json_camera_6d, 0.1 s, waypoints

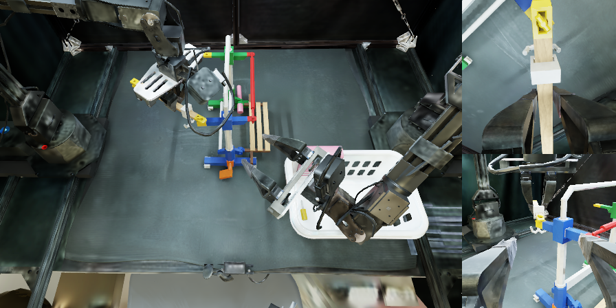R 49 -6 522, -77 -62 16, 63 -69 35, 59. L -122 -109 606, -1 50 87, -59 70 -40, 12. Camera 674, -2 -50 -87
{"right": {"position": [0.049, -0.006, 0.522], "rotation": [0.104, -0.371, -0.923, 0.632, -0.692, 0.349], "gripper": 0.059}, "left": {"position": [-0.122, -0.109, 0.606], "rotation": [0.807, 0.517, -0.285, -0.590, 0.698, -0.405], "gripper": 0.012}}

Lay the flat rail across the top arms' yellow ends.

{"right": {"position": [0.049, -0.006, 0.523], "rotation": [0.101, -0.369, -0.924, 0.628, -0.697, 0.347], "gripper": 0.060}, "left": {"position": [-0.109, -0.122, 0.608], "rotation": [0.661, 0.657, -0.363, -0.750, 0.579, -0.320], "gripper": 0.000}}
